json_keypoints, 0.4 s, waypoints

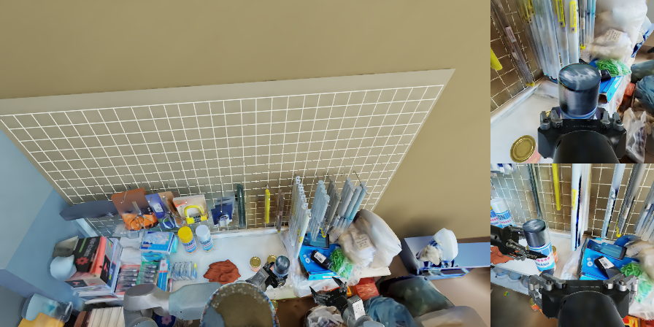R 306 -323 198, 79 23 -56, 29 -96 1, 104. L 393 -181 143, 51 -63 -59, -81 -59 -7, 67. Camera -55 -17 1283, 70 -3 -71, -8 -100 -3
{"right": {"points": [210.7, -350.2, 265.8, 288.4, -263.4, 197.6, 323.7, -381.9, 199.1]}, "left": {"points": [331.3, -105.7, 214.0, 357.3, -206.5, 139.9, 427.8, -155.1, 146.4]}}

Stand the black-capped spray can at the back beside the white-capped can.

{"left": {"points": [342.6, -69.7, 252.2, 399.7, -153.0, 183.4, 432.6, -119.9, 186.5]}}
